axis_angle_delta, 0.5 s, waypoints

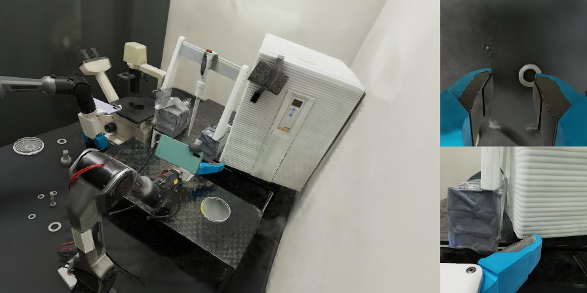R 517 -300 213, 100 -5 -6, -5 -100 1, 157. L 415 122 49, 24 -2 -97, -1 -100 2, 44. Camera -242 -525 782, 82 19 -54, 38 -88 27

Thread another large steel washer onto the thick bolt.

right position: 0.0 0.0 0.0; rotation: -0.40 -0.91 0.11 0.1
left position: 0.2 -2.5 -2.1; rotation: 0.34 0.51 -0.79 3.7; gripper: 4.4
